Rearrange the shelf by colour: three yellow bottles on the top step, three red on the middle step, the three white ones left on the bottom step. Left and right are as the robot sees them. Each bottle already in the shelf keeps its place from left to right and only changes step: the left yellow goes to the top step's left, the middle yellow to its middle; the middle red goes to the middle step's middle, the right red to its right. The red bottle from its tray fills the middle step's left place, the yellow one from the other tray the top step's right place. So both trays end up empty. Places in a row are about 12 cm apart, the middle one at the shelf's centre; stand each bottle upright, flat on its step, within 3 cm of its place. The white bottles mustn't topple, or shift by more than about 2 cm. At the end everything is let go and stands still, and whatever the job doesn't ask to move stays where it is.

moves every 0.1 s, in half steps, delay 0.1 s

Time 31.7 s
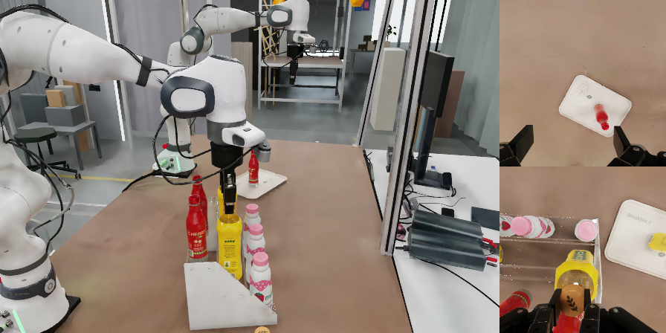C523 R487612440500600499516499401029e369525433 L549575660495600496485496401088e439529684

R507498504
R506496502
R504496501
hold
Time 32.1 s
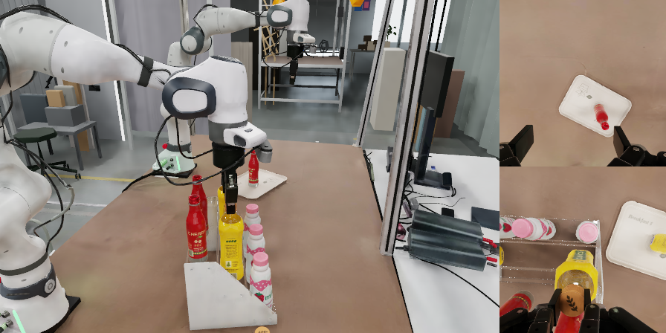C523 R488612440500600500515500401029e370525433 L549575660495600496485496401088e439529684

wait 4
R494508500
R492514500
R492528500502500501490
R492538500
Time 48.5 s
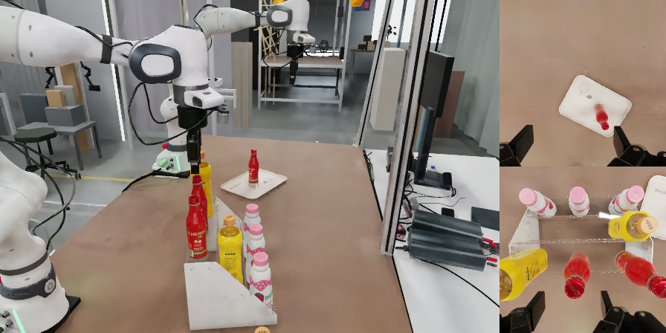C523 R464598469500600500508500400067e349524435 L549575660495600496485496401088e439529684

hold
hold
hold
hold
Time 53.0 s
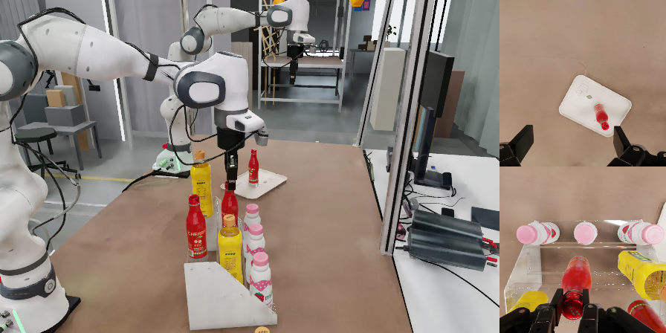C523 R487615473499600503510503401026e375526438 L549575660495600496485496401088e439529684

R501520473492502498490
R506498477495502496490
R512484478495502496490
R512478478495502496490
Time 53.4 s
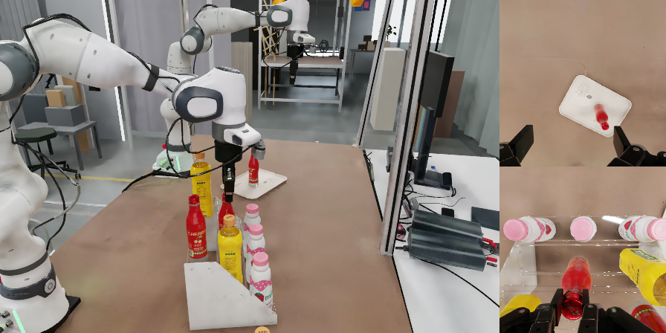C523 R485622472498600502510502400026e375526438 L549575660495600496485496401088e439529684

R512478478495502496490
R512478478495502496490
R512480480495502496490
R508484488
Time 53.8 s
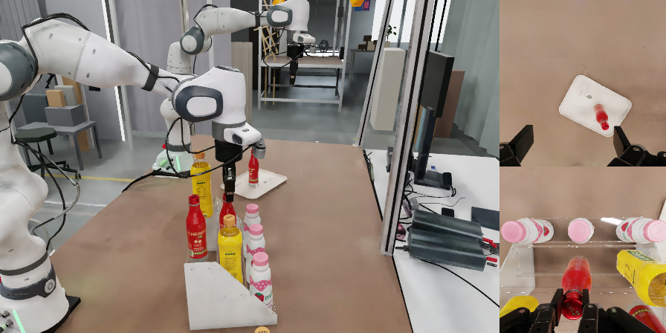C523 R486621471499600501510501400026e374526437 L549575660495600496485496401088e439529684

R504490495
hold
hold
hold
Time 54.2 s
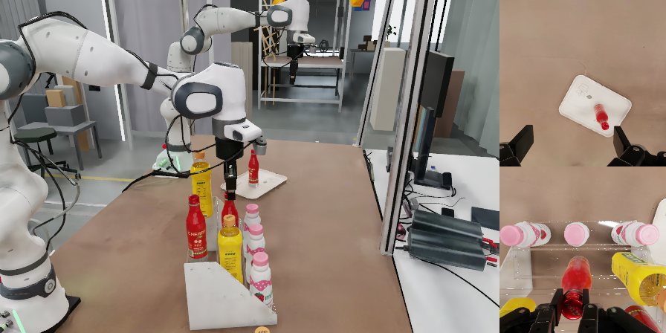C523 R487619470501600500509500400026e374526437 L549575660495600496485496401088e439529684

hold
hold
R501502502
R501502502
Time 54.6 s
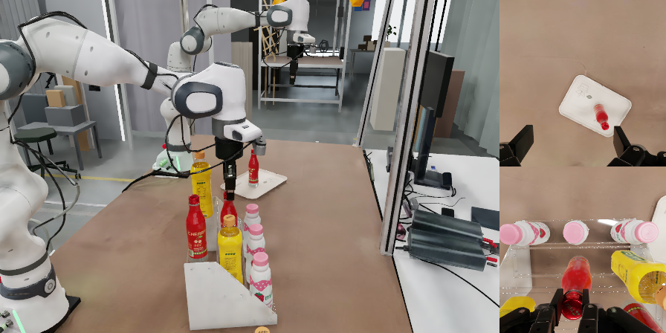C523 R487619470500600499509499400026e374526437 L549575660495600496485496401088e439529684

R501502502
R501502502
R501502502
R501502502
R501502502
R501502502
R501502502
R501502502
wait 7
R504508501
R508514502499500502490
R508528502
R510540503
R508544502
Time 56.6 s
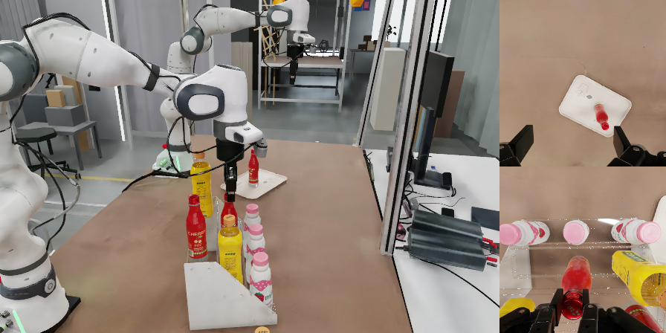C523 R487621470499600499509499400026e375526437 L549575660495600496485496401088e439529684

R508544502
R506538502
R502532501
R500524500
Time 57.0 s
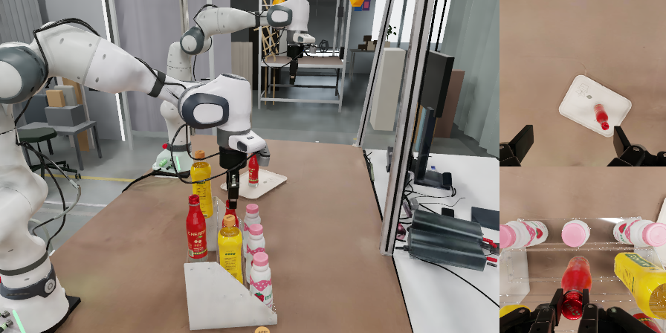C523 R488627470497600499509499400026e379527438 L549575660495600496485496401088e439529684

R498518499
R498512499501500496529
R496508499501500496529
R497492497501500496529
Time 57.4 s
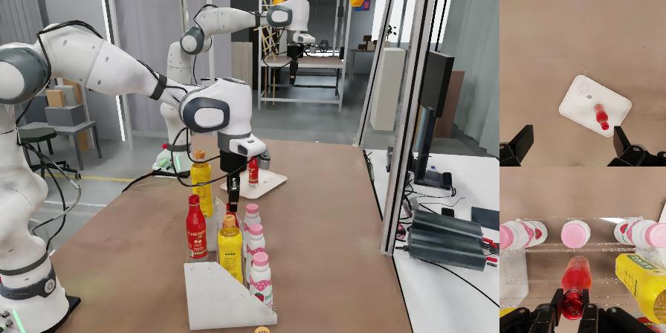C523 R488628470497600499509499400031e380528438 L549575660495600496485496401088e439529684

R497476497501500496519
R497450489501500496505
R491426481
R486408446501500498512
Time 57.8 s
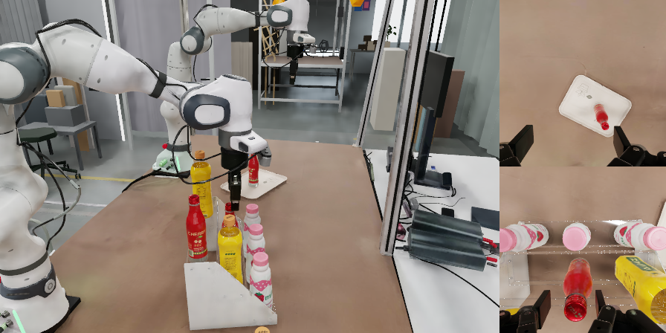C523 R490625470498600499509499400055e379527438 L549575660495600496485496401088e439529684

R483398417501500498512
R485414388502498499511
R485432374
R488474378504494499500
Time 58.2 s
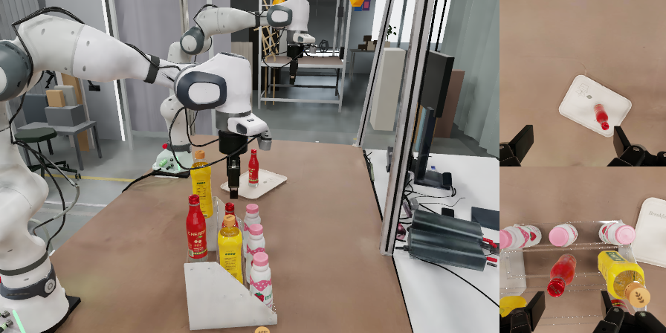C523 R489611459499600498506498400067e374526436 L549575660495600496485496401088e439529684

R489510389504494499500
R487532418504494499500
R485542442504494499500
R488534470502492499500
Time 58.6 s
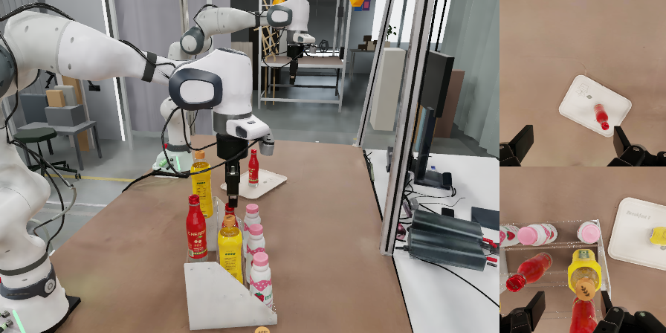C523 R490609443499600498506498400067e372525434 L549575660495600496485496401088e439529684

R489524487503492497500
R491514495503492497500
R493510496503494497500
R491510495503494497500
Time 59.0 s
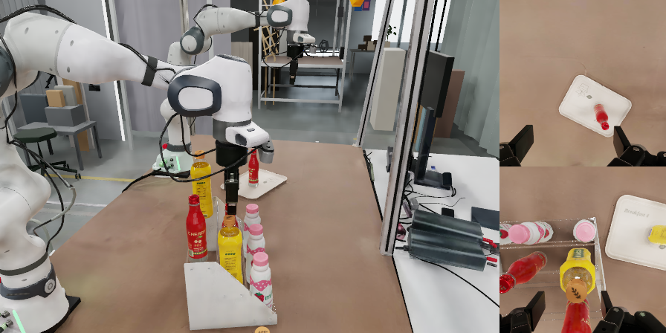C523 R489612441498600498506498400067e372525433 L549575660495600496485496401088e439529684

R491510495503494497500
R491508495503494497500
R491504495
R490498499
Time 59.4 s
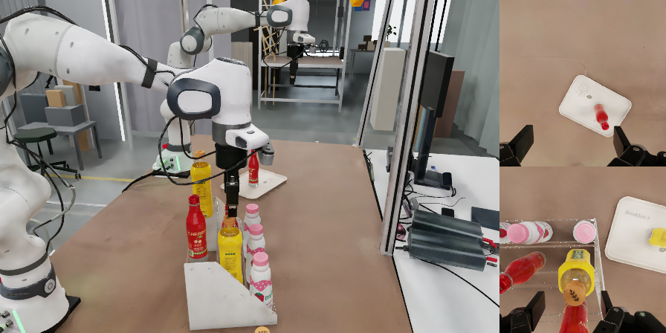C523 R489613440499600498508498400067e372525433 L549575660495600496485496401088e439529684

R493496504
R496496507
R500498508
R502500509
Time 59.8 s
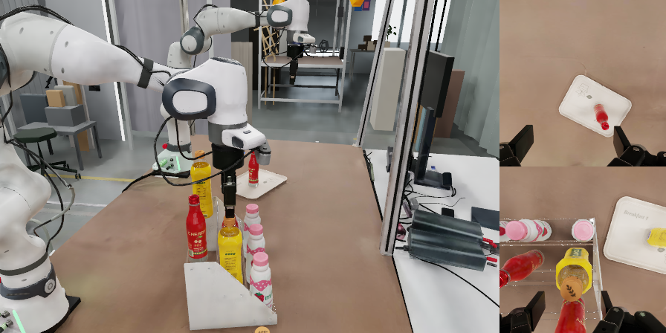C523 R488613439500600498509498400067e370525433 L549575660495600496485496401088e439529684

R503502505
R503502503
R504502501
R504502501
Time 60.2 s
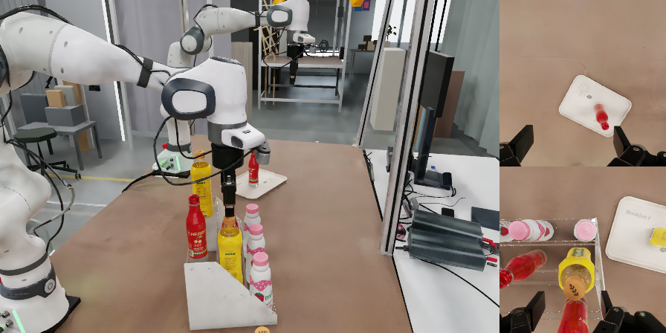C523 R488613440500600499509499400067e369525433 L549575660495600496485496401088e439529684

R504502501
R504502501
R504502501
R504502501
R504502501
R504502501
R504502499
R504502499
R504500499
R504498499
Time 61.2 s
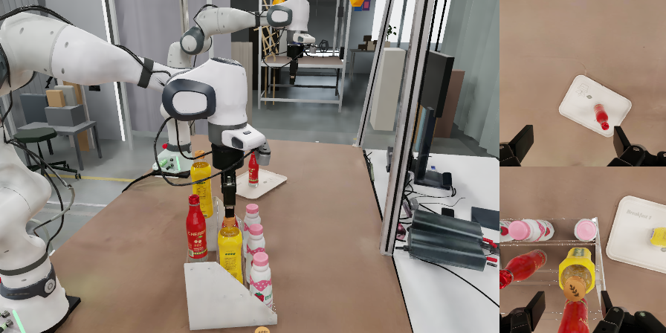C523 R488613440500600500509500400067e370525433 L549575660495600496485496401088e439529684

R504496501
R502496501
hold
hold
hold
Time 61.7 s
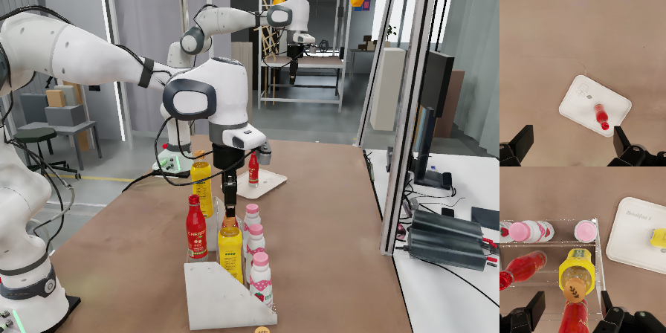C523 R488613440500600500509500400067e370525433 L549575660495600496485496401088e439529684

hold
R500508500
R500516500
R500530500
R502540499
R500544500
R498544499
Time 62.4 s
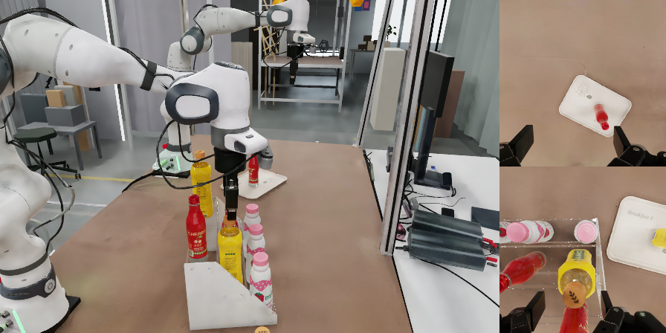C523 R489616440499600500509500400067e372525433 L549575660495600496485496401088e439529684

R496536499
R494528498
R494518498501502498483
R492512498499502498483
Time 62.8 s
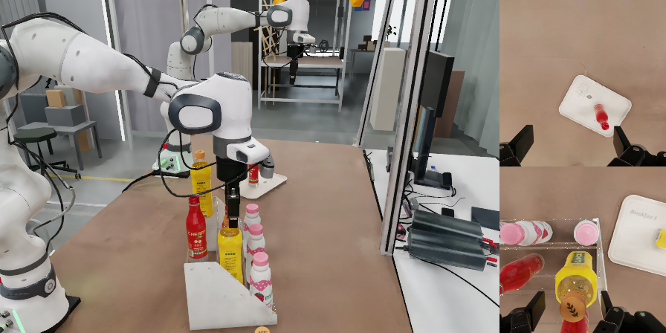C523 R490621440499600500509500400066e374526433 L549575660495600496485496401088e439529684

R492508498499502498460
R492506500499500498460
R492506500499500498460
R492506500499500498469
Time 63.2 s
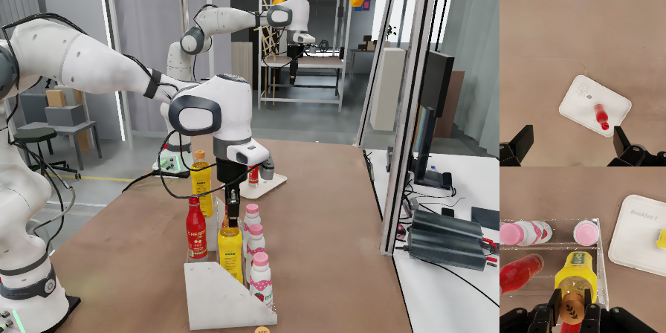C523 R490622440499600500509500400029e374526433 L549575660495600496485496401088e439529684

R492506500501500498471
R490506499501502498471
R490506499501502498471
R490506499
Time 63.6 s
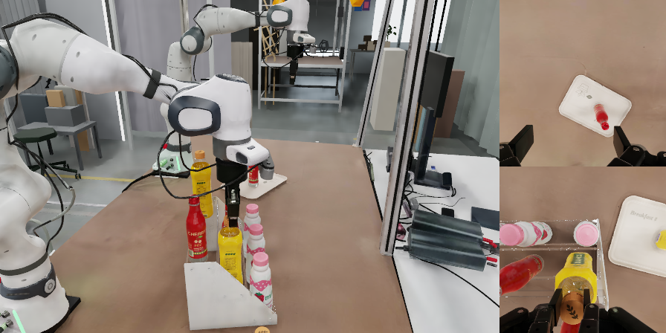C523 R490622440500600500509500400028e373526433 L549575660495600496485496401088e439529684

R492506500
R492506500
R492506498
R492506498
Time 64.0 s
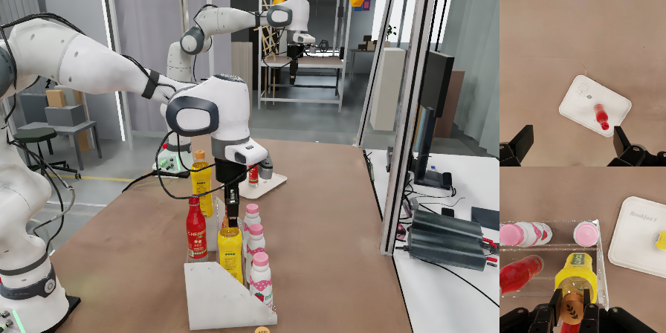C523 R490622440501600500509500400028e372526433 L549575660495600496485496401088e439529684

R492506500
R492504500
R492504500
R492488500
R494474500
R498442501
R503410505
R509376513
R516356519
R514352531499500502490
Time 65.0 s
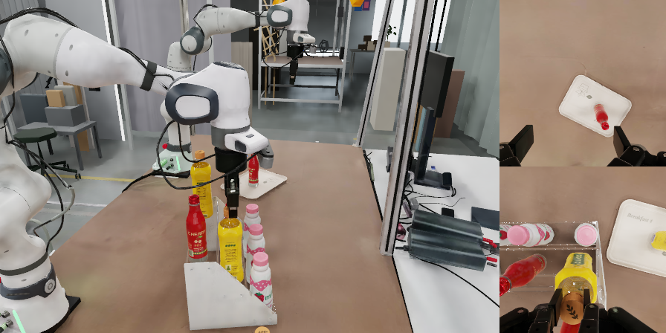C523 R490613441501600500509500400028e371525433 L549575660495600496485496401088e439529684

R514356539
R500374544
R490390545499502504490
R456418546
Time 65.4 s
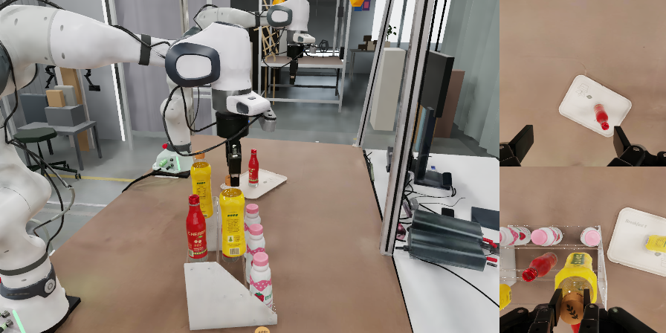C523 R491594445501600500511500401028e370525434 L549575660495600496485496401088e439529684

R427440546501502504490
R396466561
R375484571499502502490
R381502579
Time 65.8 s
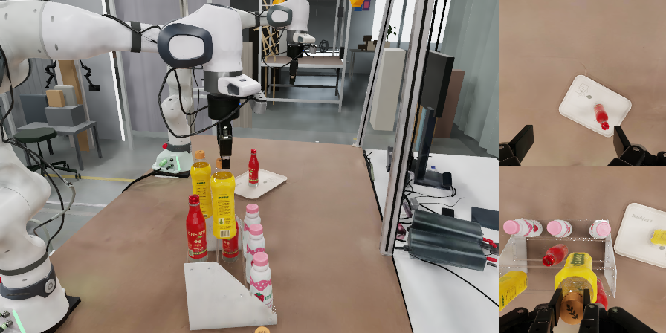C523 R483587453500600500512501401028e366525435 L549575660495600496485496401088e439529684

R392514583
R425514569
R456514554
R479504530
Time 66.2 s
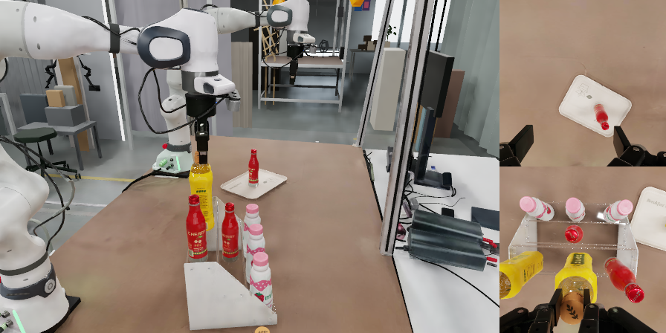C523 R469590465499600499513499401028e354524436 L549575660495600496485496401088e439529684

R492496514503506497490
R498490506503506497490
R499486504
R497484503
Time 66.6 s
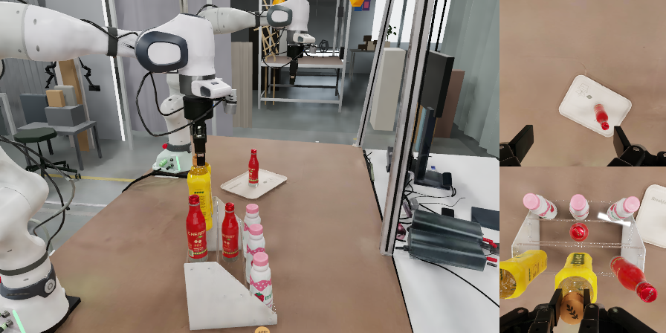C523 R468592468499600499513499401028e353524436 L549575660495600496485496401088e439529684

R495482503
R495484503
R496486501
R498492501
